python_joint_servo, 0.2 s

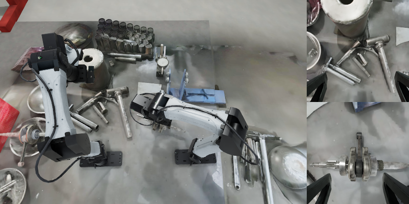R joints 62 78 63 -71 22 82, 166 -56 141, 36 -12 -92, -36 -93 -2, 75. L joints 13 78 98 -85 6 12, 275 275 300, 45 0 -90, 0 -100 0, 98. Camera -169 -5 888, 48 -3 -88, -3 -100 1
right.servo_j([1.076, 1.357, 1.094, -1.238, 0.389, 1.433])
right.gripper.move(0.075)
left.servo_j([0.223, 1.363, 1.717, -1.478, 0.101, 0.205])
left.gripper.move(0.098)

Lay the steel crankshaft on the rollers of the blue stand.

right.servo_j([1.085, 1.364, 1.081, -1.248, 0.430, 1.452])
right.gripper.move(0.074)
